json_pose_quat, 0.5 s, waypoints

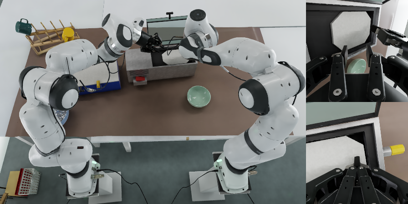R 592 -189 148, 22 -1 -98, -7 -100 0, 0. L 568 -30 214, 7 -74 -67, 9 -67 74, 36. Camera -230 27 1163, 44 -1 -90, -2 -100 0
{"right": {"position": [0.592, -0.189, 0.148], "rotation": [0.004, 0.993, -0.035, 0.109], "gripper": 0.000}, "left": {"position": [0.568, -0.030, 0.214], "rotation": [0.404, 0.913, 0.058, 0.015], "gripper": 0.036}}

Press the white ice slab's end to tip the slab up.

{"right": {"position": [0.591, -0.189, 0.149], "rotation": [0.004, 0.993, -0.035, 0.108]}, "left": {"position": [0.574, -0.048, 0.216], "rotation": [0.410, 0.911, 0.046, 0.020]}}
